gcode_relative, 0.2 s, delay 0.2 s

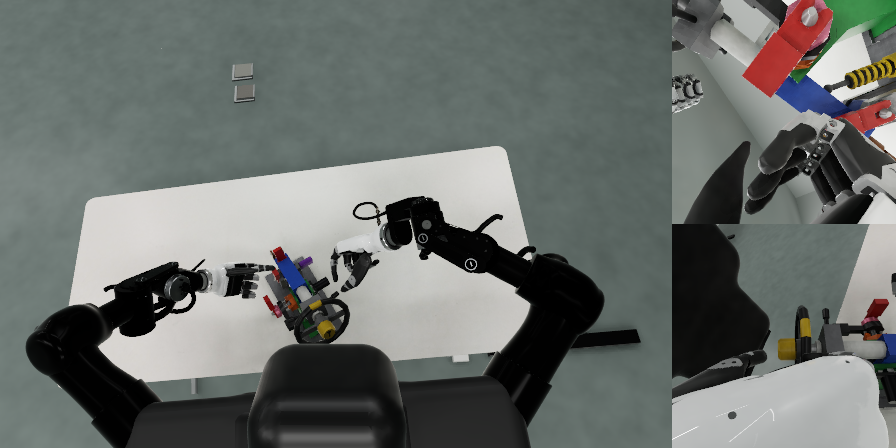R 295 -39 325, -63 59 -50, 77 39 -50, 30, tips -36 120 221, -30 167 204, -40 120 159, -60 125 150, -80 130 142. L 392 120 174, 28 -96 -9, 34 18 -92, 71, tips 35 100 227, 27 186 204, 41 123 159, 61 128 151, 82 135 145. Camera 22 -29 1224, 41 -1 -91, -6 -100 -2

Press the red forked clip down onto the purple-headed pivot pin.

T1 G91 G1 X0.0 Y0.0 Z0.0 A0.0 B0.0 C0.0 S33.7
T2 G91 G1 X-1.9 Y-2.1 Z0.3 A0.6 B-1.2 C-0.9 S75.3
